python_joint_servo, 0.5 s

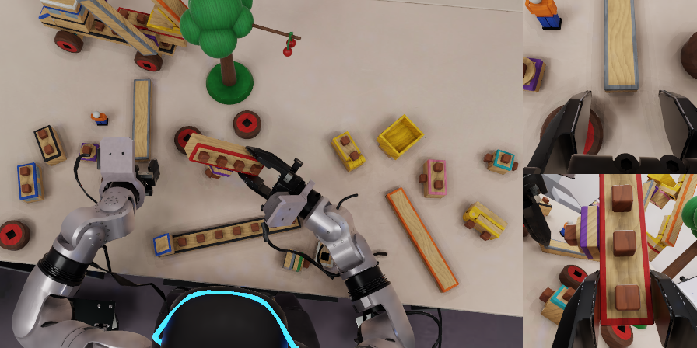R joints -27 -28 27 0 0 -18 22, 316 14 119, 50 86 7, 66 -43 62, 31. L joints -21 55 -9 -19 -88 48 47, 322 209 40, 71 6 -70, 9 -100 1, 52. Camera 75 -31 917, 27 2 -96, 9 -100 0
right.servo_j([-0.475, -0.491, 0.472, 0.004, -0.005, -0.311, 0.385])
right.gripper.move(0.031)
left.servo_j([-0.366, 0.964, -0.151, -0.328, -1.528, 0.830, 0.813])
left.gripper.move(0.052)

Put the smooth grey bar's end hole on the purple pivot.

right.gripper.move(0.000)
left.servo_j([-0.392, 0.935, -0.177, -0.271, -1.451, 0.806, 0.770])
left.gripper.move(0.054)
